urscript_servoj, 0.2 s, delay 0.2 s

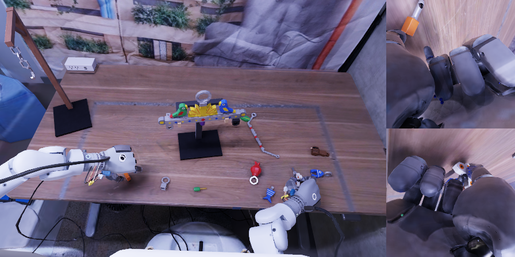R joints -82 3 -8 -119 -35 -52 -31, 434 -351 25, 64 -2 -77, 1 100 -2, 7, tips -43 -157 234, -43 -170 235, -19 -135 143, 4 -133 146, 21 -137 140. L joints 58 81 21 -109 65 -36 9, 402 270 50, 34 24 -91, 61 -79 2, 36, tips -82 144 217, -83 191 218, -35 141 113, -14 141 110, 7 145 107. Camera 30 10 881, 58 4 -81, 6 -100 0
servoj([-1.4260, 0.0438, -0.1418, -2.0740, -0.6086, -0.9051, -0.5440]) # right
rq_move(235) # right
set_thumb([-0.043, -0.157, 0.234]) # right
set_index([-0.043, -0.170, 0.235]) # right
set_middle([-0.019, -0.135, 0.143]) # right
set_ring([0.004, -0.133, 0.146]) # right
set_little([0.021, -0.137, 0.140]) # right
servoj([1.0183, 1.4105, 0.3719, -1.9010, 1.1336, -0.6221, 0.1573]) # left
rq_move(157) # left
set_thumb([-0.082, 0.144, 0.217]) # left
set_index([-0.083, 0.191, 0.218]) # left
set_middle([-0.035, 0.141, 0.113]) # left
set_ring([-0.014, 0.141, 0.110]) # left
set_little([0.007, 0.145, 0.107]) # left

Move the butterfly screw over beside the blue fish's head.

servoj([-1.4229, 0.0491, -0.1360, -2.0599, -0.6033, -0.8927, -0.5515]) # right
rq_move(255) # right
set_index([-0.043, -0.171, 0.235]) # right
servoj([1.0534, 1.3792, 0.3261, -1.8789, 1.1494, -0.6485, 0.1480]) # left
rq_move(159) # left
set_ring([-0.014, 0.141, 0.109]) # left
